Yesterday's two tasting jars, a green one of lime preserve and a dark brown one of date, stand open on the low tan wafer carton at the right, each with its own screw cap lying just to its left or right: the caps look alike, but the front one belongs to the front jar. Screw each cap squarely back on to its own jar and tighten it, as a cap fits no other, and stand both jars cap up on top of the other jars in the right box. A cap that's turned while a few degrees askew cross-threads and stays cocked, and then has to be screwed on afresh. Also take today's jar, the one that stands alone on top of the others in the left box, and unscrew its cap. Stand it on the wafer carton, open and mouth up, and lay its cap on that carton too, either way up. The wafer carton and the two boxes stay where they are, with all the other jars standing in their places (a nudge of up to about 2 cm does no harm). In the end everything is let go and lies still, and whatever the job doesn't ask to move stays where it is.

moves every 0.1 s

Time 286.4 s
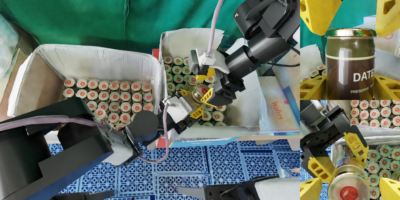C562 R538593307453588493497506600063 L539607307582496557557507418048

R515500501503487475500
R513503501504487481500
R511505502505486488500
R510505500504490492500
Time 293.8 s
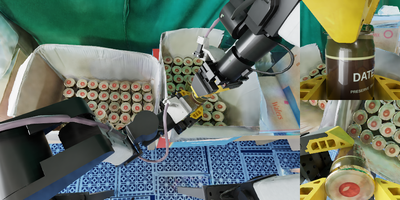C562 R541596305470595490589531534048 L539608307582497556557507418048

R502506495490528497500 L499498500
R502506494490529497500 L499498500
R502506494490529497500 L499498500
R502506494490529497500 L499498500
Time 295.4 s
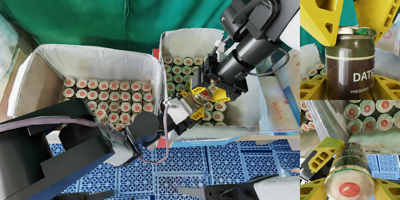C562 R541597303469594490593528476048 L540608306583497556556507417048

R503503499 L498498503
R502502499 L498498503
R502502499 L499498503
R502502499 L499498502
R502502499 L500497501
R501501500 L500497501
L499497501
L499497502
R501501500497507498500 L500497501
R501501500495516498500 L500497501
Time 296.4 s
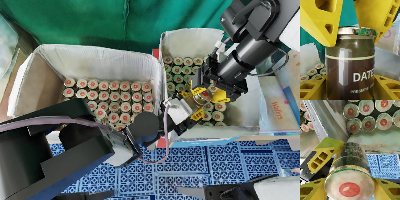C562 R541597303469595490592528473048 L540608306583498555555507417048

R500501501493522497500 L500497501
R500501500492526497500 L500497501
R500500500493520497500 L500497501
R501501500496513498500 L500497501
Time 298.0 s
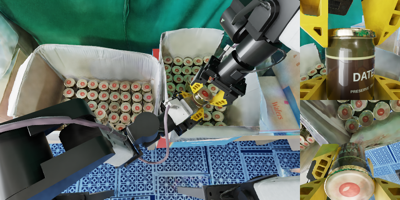C562 R540597302469594490583522448048 L540608306583498555556507417048

R500500501496514498500
R500500501494520497500
R500500501493523497500
R500500501492526497500
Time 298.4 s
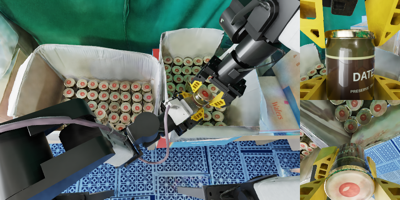C562 R540597302469595490574517435048 L540608306583497555555507417048

R499499501492527498500
R499499501492528498500
R499499501492528498500
R499499500494520498500
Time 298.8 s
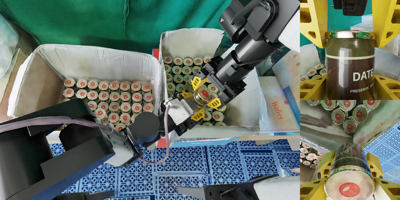C562 R540597303469595491556510418048 L540608306583497555555507417048

R499499500496513499500
R500499501498507500500
R500499501499504500500
hold
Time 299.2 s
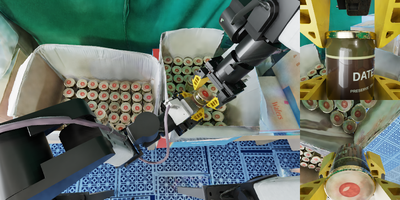C562 R540597303469595491550508414048 L540608306583497555555507417048

hold
R499499501498508500500
R499499501495515499500
R499499501494521499500
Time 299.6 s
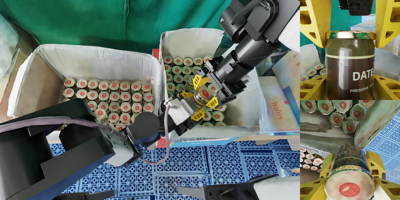C562 R540597303470595491545506411048 L540608306583497555555507417048

R498499501492525499500
R497499500491527499500
R497498500491528499500
R496498499491528500500
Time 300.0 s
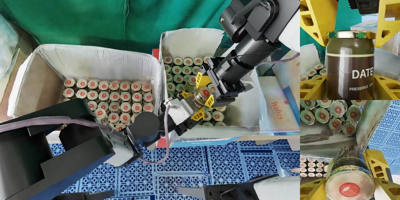C562 R540597303471595492523499403048 L540608306583497555555507417047

R496499499491528500500
R496499499493521501500
R495498499494518501500
R494498498495514503500 L498500502
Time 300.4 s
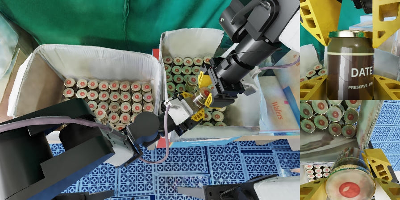C562 R540597304473596492512495401048 L541608305584497554554507416047

R493498499495512503500 L498500502
R493498499496511503500 L498500502
R493498499496510504500 L498500502
R494498499496509503500 L498500502
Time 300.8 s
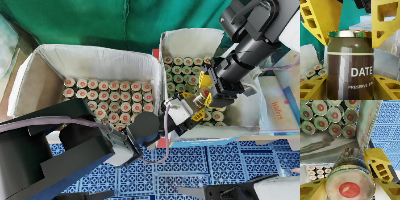C562 R540597304473596492509494401048 L541608305584497554554507416047

R494498499496508503500 L498500502
R494498499497507503500 L499500502
R494498499497507503500 L498500502
R494498499498505503500 L498500502
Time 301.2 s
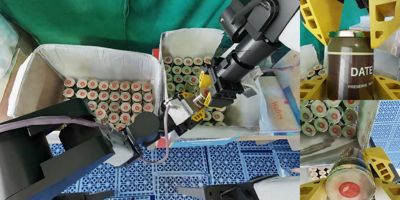C562 R540597304473596492503493400048 L541608305584497554554507416047

R495498499498503503500 L498500502
R496498499499501503500
R496498499499499503500
R495499499500498503500
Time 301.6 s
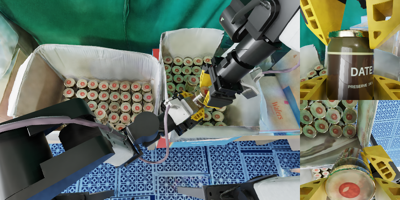C562 R540597304473596493499492400049 L540607306584497555555508417047

R495499498500497503500
R496499498500497503500
R496499498500497503500
R496499498500496503500
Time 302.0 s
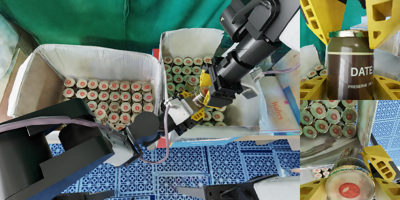C562 R540597304473596493498492400049 L540607306584497555555508417047

R496499498500496503500
R496499498500496503500
R496499498500496503500
R496499499498502503500
R496499499496508502500
R495499498495513502500
R495499498494516501500
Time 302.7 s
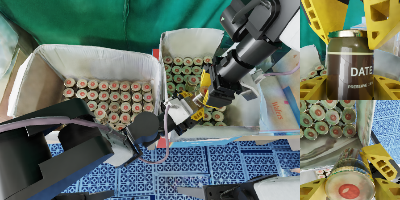C562 R540597304472596493491490401049 L540607306583497555555508417047

R496499499495513502500
R496499499495512502500
R496499499496511502500 L501502500
R495499498496510502500 L501502500
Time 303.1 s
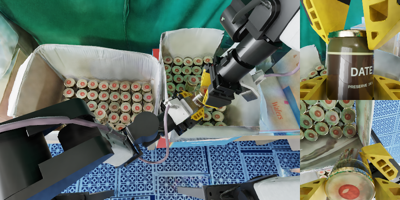C562 R540597304472596493489489401049 L540607306583497555555508417047

R495499498496510502500
R496499498496510502500 L501502500
R496499498496510502500 L501502500
R496499499496510502500 L501502500
R496499498496509502500 L501502500
R495499498496509502500 L501502500
R495499498496509502500 L501502500
R496499499496509502500 L501502500
R496499499496509502500
R496497499496509502500
R497495499496509502500
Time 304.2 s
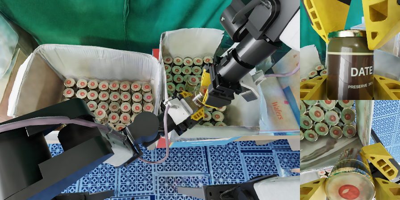C562 R540597304472596492488489401049 L540607306583497555555507417047

R497495499496509502500
R496495499497508502500
R496495498497508502500 L500502500
R496495499497508502500 L500502500
R496495499497508502500 L501502500
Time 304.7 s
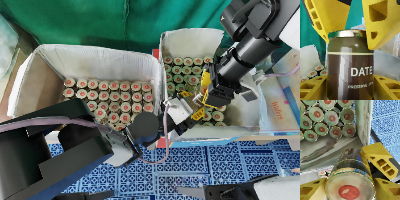C562 R540596304472596492487488402049 L540607306583496555556507417047

R496496499497507502500 L501502500
R496496498498507502500 L501503499
R497497498498507502500 L501503499
R497497498498507501500 L501503499
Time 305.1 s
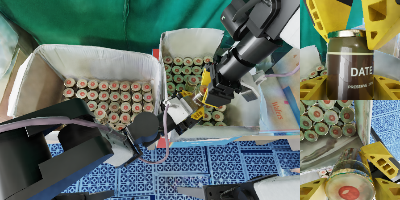C562 R540596305471595492486487402049 L540606306583496556556507417047

R498497498498506501500 L501503499
R497497498498506501500 L501503499
R497497499498506501500 L501503499
R497498499498505501500 L501503499
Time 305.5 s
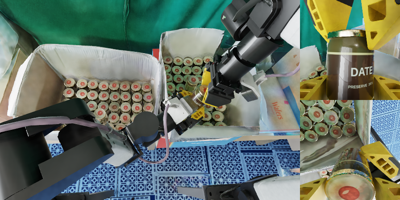C562 R540596305471595492485487402049 L540606306583495556556507417047

R497498498498505501500 L501504499
R497498498498505501500 L501504498
R497498498498505501500 L501504498
R497498498498505501500 L501504499
R497498498499504501500 L501504499
R497498498499504501514 L501504498
R497498498499504501500 L501504498
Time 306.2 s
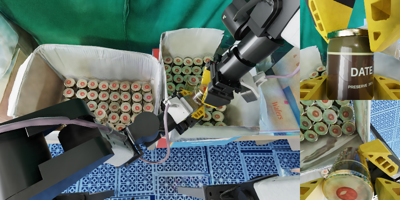C562 R539595305469595492481485403058 L540606307581495558558506419047

R499499498499502500496 L501505497
R503501499501499497490 L502506494501504502490
R503501498501497497495 L502506495501504502490
R502501496501496497500 L501507496500504503490
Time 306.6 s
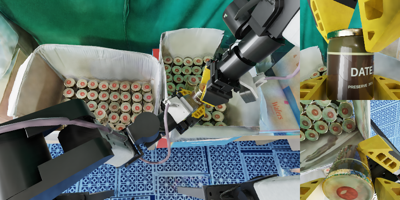C562 R539595305468594493477484404053 L540605307581494558559506419047

R502502496501496497500 L501507496500504503490
R502502497501496497500 L501507496500504503490
R502501497501496498512 L501507496500504502490
R502501497501496498512 L501506496500503502490
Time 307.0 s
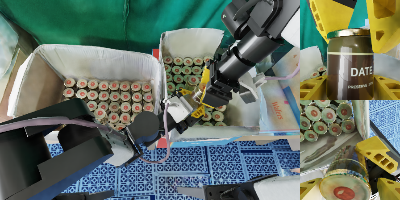C562 R538595305468595492478484404061 L540605307581495558558506419047

R502501499501496499506 L502506496500503502490
R503502500501497499500 L502506495500503502490
R503501501502497499500 L502506495500503502490
R503501501502497499500 L502506495
